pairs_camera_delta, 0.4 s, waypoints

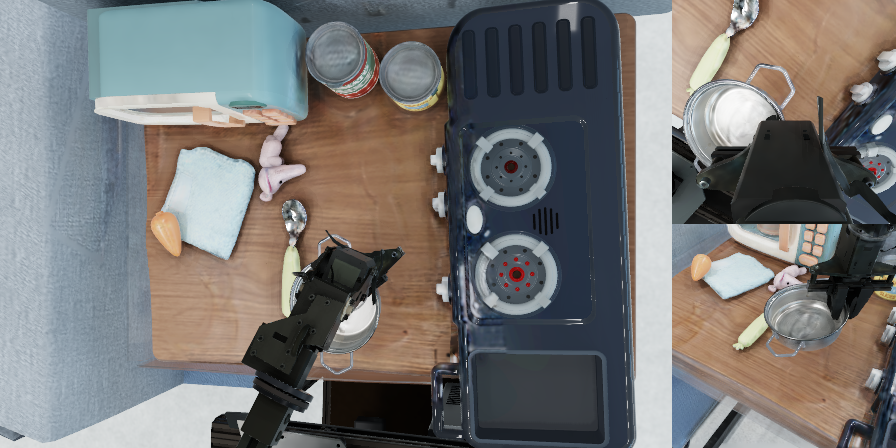R 32 57 668, 24 -1 97, 77 -60 -20, 9. Camera 750, -26 1 -97

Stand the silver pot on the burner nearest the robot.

position x=+98 y=-28 z=-31 rotation rx=-8.0 ry=-1.0 rz=-23.6 grip=-9
